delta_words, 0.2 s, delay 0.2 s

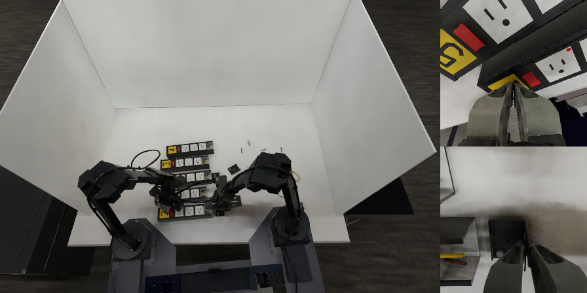R -8 1045 274, 2 100 -1, 100 -2 8, 1. L -255 1014 260, -18 93 -31, 86 0 -50, 0. Camera 1071, -2 87 49, 100 2 0

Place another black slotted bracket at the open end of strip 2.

R left 4 tipaway 0 close 1 L left 3 down 2 near 4 tipnear 1
